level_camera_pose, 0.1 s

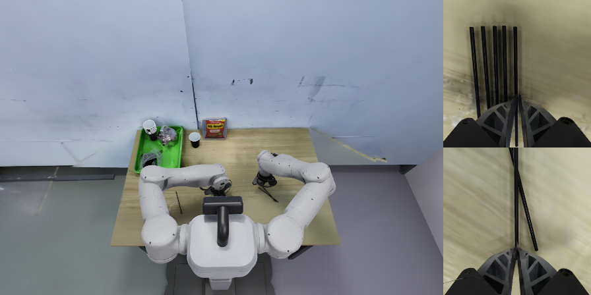R 251 1296 607, 3 100 -4, -83 0 -55, 3. L -7 1296 538, 0 100 0, -93 0 -36, 7. Camera 1309, 1 83 56, 100 -1 0
R563824402503600496417500445003 L498824384500600500407500464007

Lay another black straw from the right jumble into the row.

R563823401503600495417500444000 L498823384500600500407500464007
